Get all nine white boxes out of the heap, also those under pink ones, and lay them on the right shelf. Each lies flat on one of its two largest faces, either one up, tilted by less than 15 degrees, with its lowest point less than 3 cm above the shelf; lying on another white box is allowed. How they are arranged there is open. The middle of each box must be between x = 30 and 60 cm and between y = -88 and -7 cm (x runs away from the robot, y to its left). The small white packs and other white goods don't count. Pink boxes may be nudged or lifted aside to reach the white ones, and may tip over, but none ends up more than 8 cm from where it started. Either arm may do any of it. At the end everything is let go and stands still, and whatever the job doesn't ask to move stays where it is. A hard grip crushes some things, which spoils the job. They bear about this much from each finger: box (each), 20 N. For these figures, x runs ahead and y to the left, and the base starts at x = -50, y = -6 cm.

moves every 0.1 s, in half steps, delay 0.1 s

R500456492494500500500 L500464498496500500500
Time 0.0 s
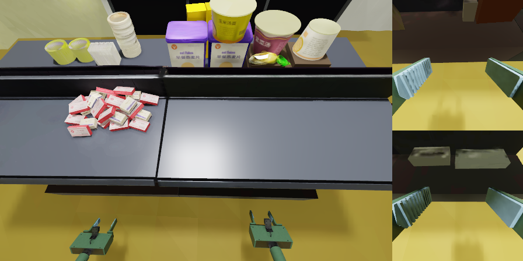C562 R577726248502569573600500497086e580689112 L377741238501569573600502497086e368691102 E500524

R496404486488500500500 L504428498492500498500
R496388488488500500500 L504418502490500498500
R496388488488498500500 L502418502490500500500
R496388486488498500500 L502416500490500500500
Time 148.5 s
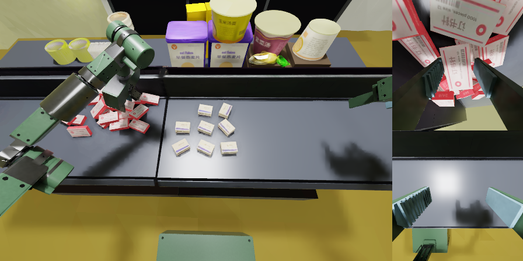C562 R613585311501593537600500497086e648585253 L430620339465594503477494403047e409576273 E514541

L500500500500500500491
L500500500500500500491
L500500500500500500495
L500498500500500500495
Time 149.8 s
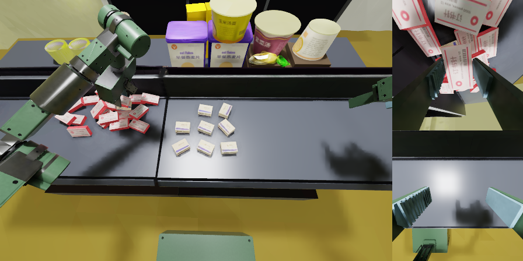C562 R613585311501593537600500497086e648585253 L429611339464593503477494403041e409572275 E514541

L502488500
hold
hold
L497502493e490504498
L495508478502500498500e468510495
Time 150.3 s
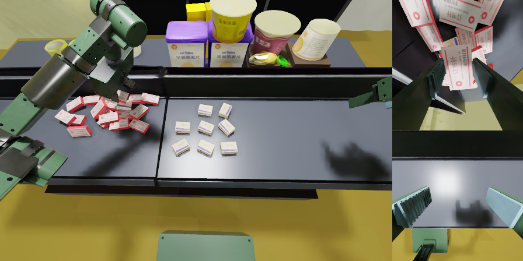C562 R613585311501593537600500497086e648585253 L430607339465594503477495403041e408569275 E514541

L493516459e446516492
L484524443e435516487
L485526441498500502500e442514487
L487518458e461508491
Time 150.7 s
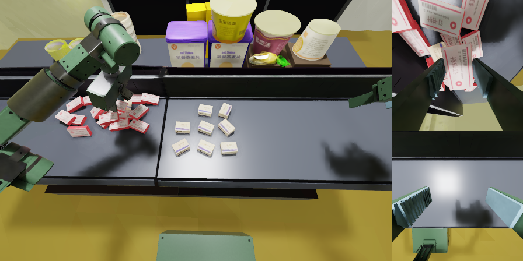C562 R613585311501593537600500497086e648585253 L429611330465594504477496403041e399572273 E514541

L494508482e484502496
L499502496
hold
hold
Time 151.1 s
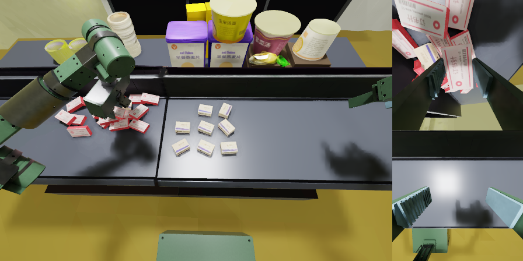C562 R613585311500593537600500497086e648585253 L427613326465594504477495403041e394573272 E514541

hold
L500504500
L500508500
L500508500
L500508500
L500508500
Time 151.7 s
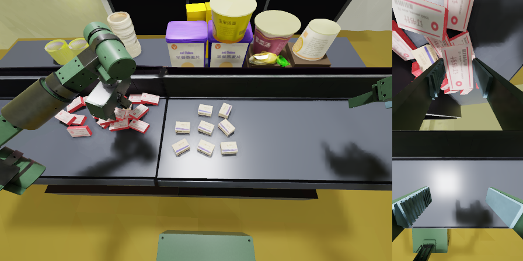C562 R613585311500593537600500497086e648585253 L427614326465594503477495403041e394574272 E514541

L500510500e509516498
L500510502e509516496
L500510500
L500508500
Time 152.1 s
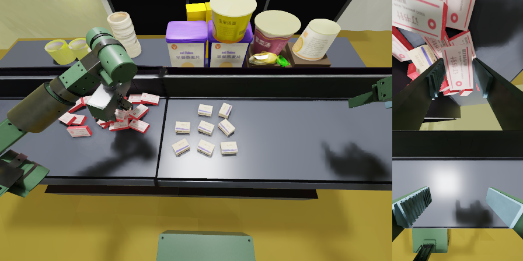C562 R613585311500593537600500498086e648585253 L427616326465593503477495403041e395576271 E514541

L500508500
L500508500
L500510500
L500510502
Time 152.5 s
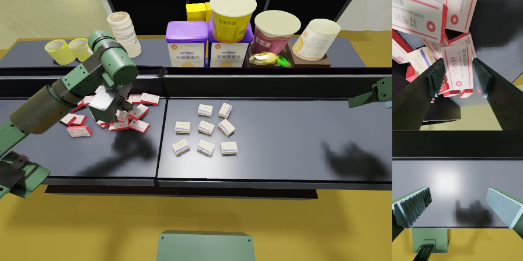C562 R613585311500593537600500498086e648585253 L427618326465594503477495403041e395577271 E514541

L500508502
L500508500
L500508500
L500506500
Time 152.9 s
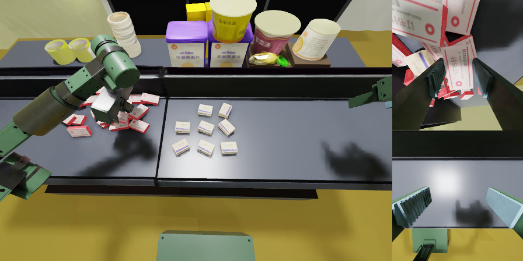C562 R613585311500593537600500498086e648585253 L427620326465594503477495403041e395578271 E514541

hold
Le508506500
Le508506500
hold
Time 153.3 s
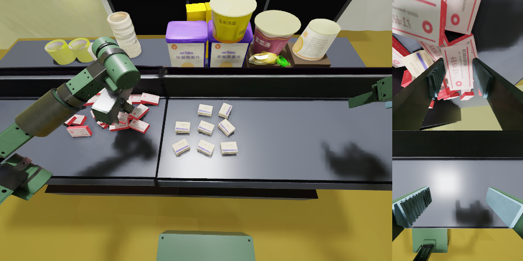C562 R613585311500593537600500498086e648585253 L427621326465593504477495403041e395579270 E514541

hold
hold
L500500500498500500514
L500500500498500500512
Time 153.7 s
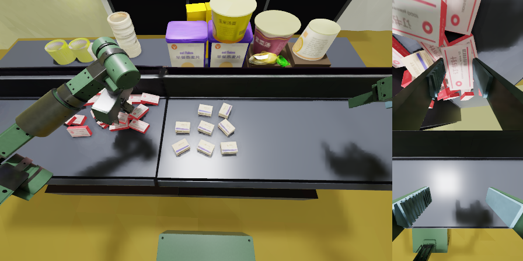C562 R613585311500593537600500498086e648585253 L427621326465594503477495403046e395579270 E514541

hold
hold
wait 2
L508474500
L519450498
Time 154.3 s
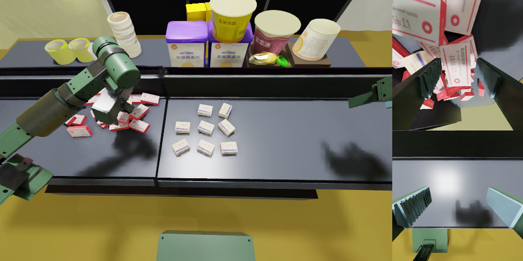C562 R613585311500593537600500498086e648585253 L427621326465594503477494403054e395579270 E514541

L513428499
L504412501
L502444502
L500484502
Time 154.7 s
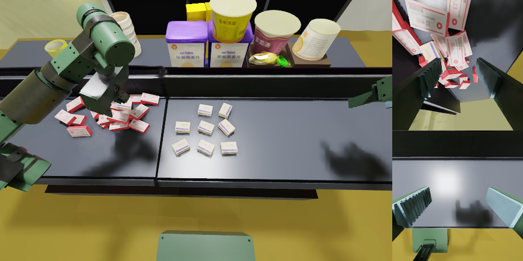C562 R613585311500593537600500498086e648585253 L429605326465594503477494403054e398572273 E514541

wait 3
L502502500e500500500
L502502500504494501500e502502500
L501502502506486501500e504502501
L501504506508482500500e506502501
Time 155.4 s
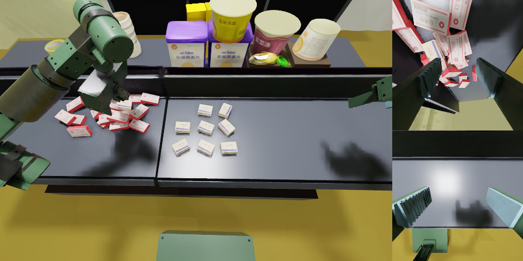C562 R613585311500593537600500498086e648585253 L429605326465594503479495402054e399571274 E514541

L504504509510476500500e508502500
L504504511512470501500e510502500
L503504513516466500500e510502500
L505506513518462500500e508504500
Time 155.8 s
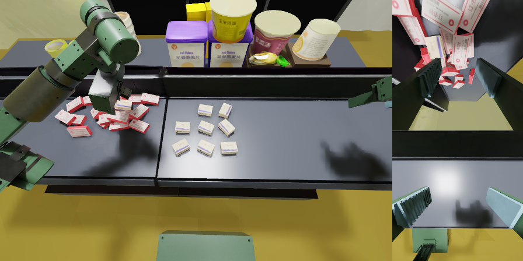C562 R613585311500593537600500498086e648585253 L430606328463593504501505400054e401571274 E514541

L505508513518460500500e512504501
L505508513518458500500e512504501
L505508513521454499500e514504501
L505508515523454499500e512506501
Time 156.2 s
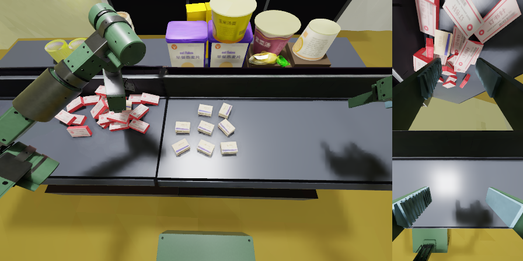C562 R613585311500593537600500498086e648585253 L431607330462592506533519408054e403572274 E514541

L505508515523454499500e514504501
L505508515523452499500e515504499
L505508515523452499500e516504500
L505508515523452499500e515504499
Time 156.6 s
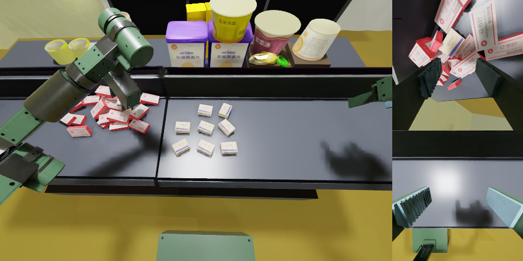C562 R613585311500593537600500498086e648585253 L431609334460591508564534431054e406573274 E514541

L505508513525454500500e515504499
L503508513523456499500e513506499
L503508513521458499500e513504499
L504506511521462499500e513504499
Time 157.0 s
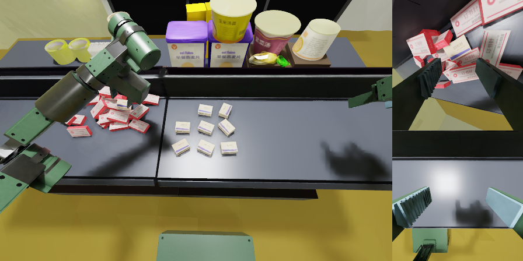C562 R613585311500593537600500498086e648585254 L432611337457590510583543465054e409574274 E514541

L504506511521464499500e511504498
L504506509519466498500e510502500
L502504509516472500500e508502500
L500504508513478499500e508502500
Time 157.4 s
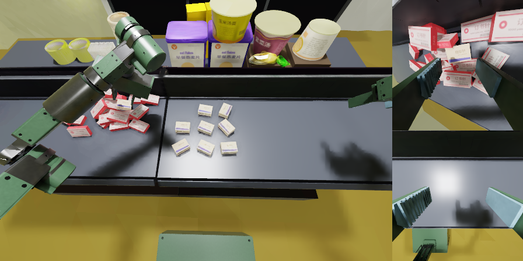C562 R613585311500593537600500498086e648585254 L433612339455589511589545495054e411575274 E514541

L501502506511482498500e506502499
L503502503508486500500e506500499
L501502502504492501500e504500501
Le502500500
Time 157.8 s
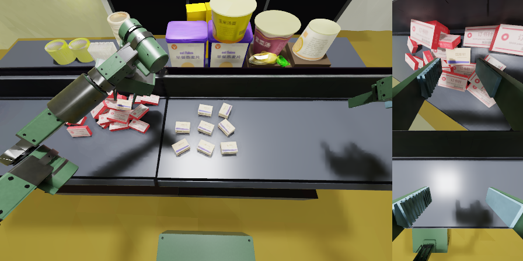C562 R613585311500593537600500498086e648585254 L433612340454588512589545509054e413575274 E514541

hold
hold
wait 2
L496504501501500494514
L493510503502500490514
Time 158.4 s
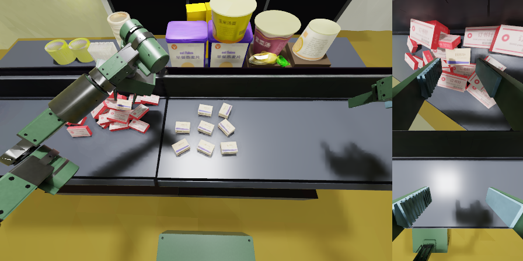C562 R613585311500593537600500498086e648585253 L433613340455588512589544510059e413575274 E514541

L491512502502500492500
L492512500499498494500
L494508501499498494500
L493508503502500492500
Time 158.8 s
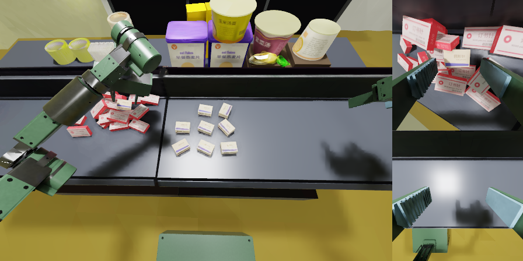C562 R613585311500593537600500498086e648585253 L432615341460591513591539511068e410578273 E514541

L494508501501500494500
L494508501499500496500
L496506501501500496500
L498506502
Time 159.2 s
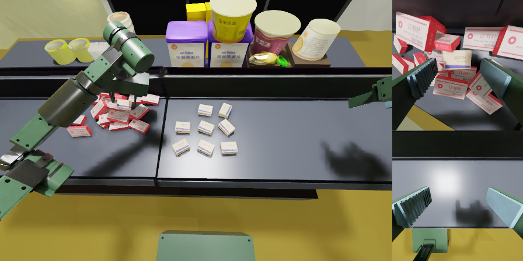C562 R613585311500593537600500498086e648585253 L430617341463592513593535512068e407579272 E514541

L498508502
L496510499
L496510499
L498508502
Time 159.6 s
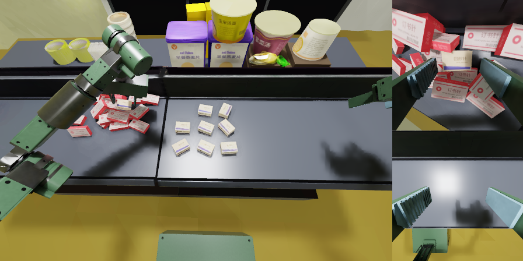C562 R613585311500593537600500498086e648585253 L430619341464592513593534511068e406580272 E514541

L498508502
L496508501
L498506502
hold
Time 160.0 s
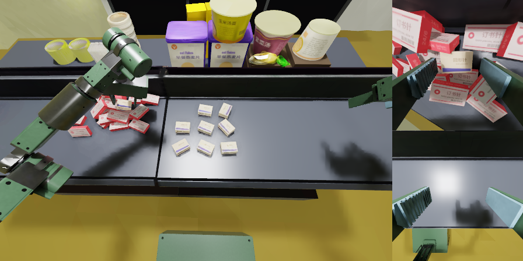C562 R613585311500593537600500498086e648585253 L430620341465592514593534512068e406581271 E514541

hold
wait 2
L496502499
L494504499
L494506501498500500500
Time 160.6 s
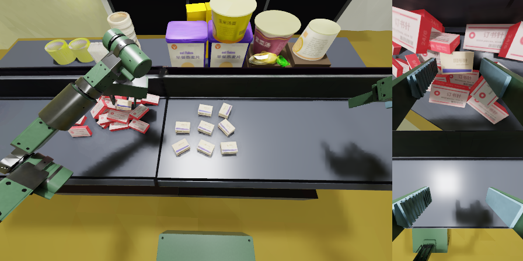C562 R613585311500593537600500498086e648585253 L429621341464592514593534512068e405581271 E514541

L494506501
L496504499
L496504501
L496508501
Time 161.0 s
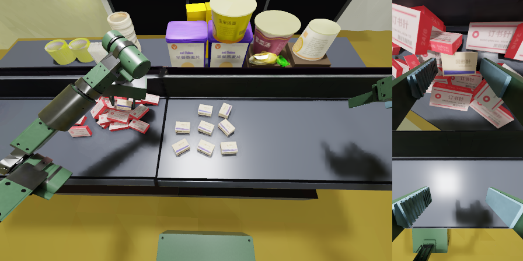C562 R613585311500593537600500498086e648585253 L428622341464592513593534512068e405582271 E514541

L498508502
L498506502
hold
hold
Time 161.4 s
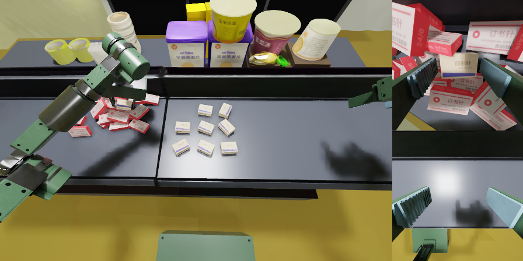C562 R613585311500593537600500498086e648585253 L427623342465593513593534511068e404582271 E514541

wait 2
L500500500500500500495
L500500500500500500495
L500500500500500500491
L500500500500500500491
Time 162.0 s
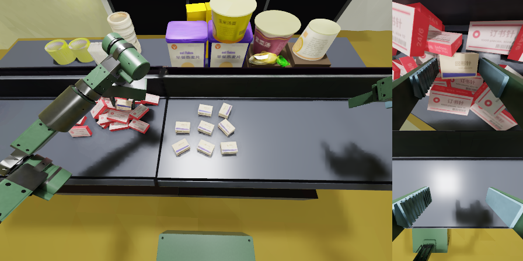C562 R613585311500593537600500498086e648585253 L427623342465593513593534511062e404582271 E514541

L500500500500500500491
L500500500500500500491
L500500500500500500491
L500500500500500500491
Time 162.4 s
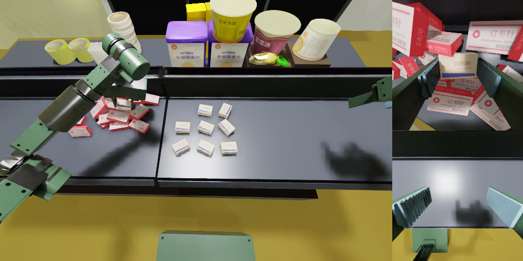C562 R613585311500593537600500498086e648585253 L427623342465593513593534511053e404582271 E514541

L500500500500500498495
L500500500500500500495
L500498498500500500495
L502496498500500500505
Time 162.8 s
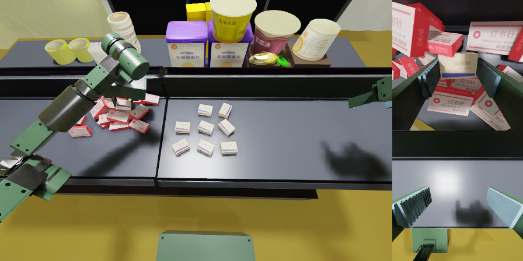C562 R613585311500593537600500498086e648585253 L427623342465593513593534512052e404582271 E514541

L504494499
L507488497
L510480494
L514474493
L516474493
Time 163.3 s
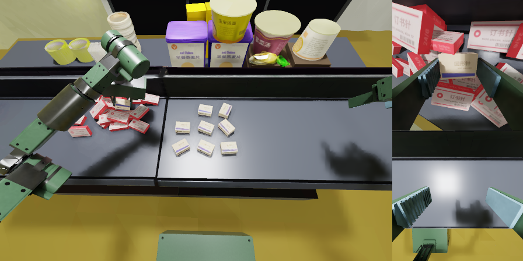C562 R613585311500593537600500498086e648585253 L427621341464592513593535512052e405582271 E514541

L515476495
L509458498
L502442498
L500436500
